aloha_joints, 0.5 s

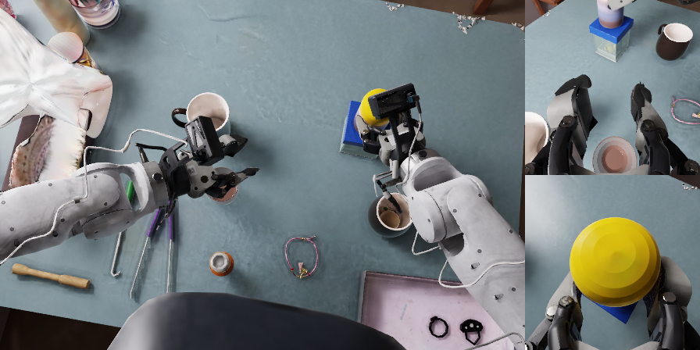R joints -48 -41 35 -98 -35 10 26, 543 -151 156, 74 43 -52, 50 -86 0, 63. L joints 32 -32 -1 -107 33 -2 8, 414 61 187, 50 -81 -31, -85 -53 1, 38. Camera 189 -6 1039, 23 4 -97, 17 -99 0
[0.562, -0.567, -0.009, -1.869, 0.584, -0.027, 0.138, 0.31, -0.833, -0.715, 0.607, -1.704, -0.604, 0.178, 0.451, 0.52]

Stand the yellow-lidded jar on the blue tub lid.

[0.562, -0.567, -0.009, -1.869, 0.584, -0.027, 0.138, 0.31, -0.834, -0.717, 0.606, -1.698, -0.605, 0.174, 0.445, 0.84]
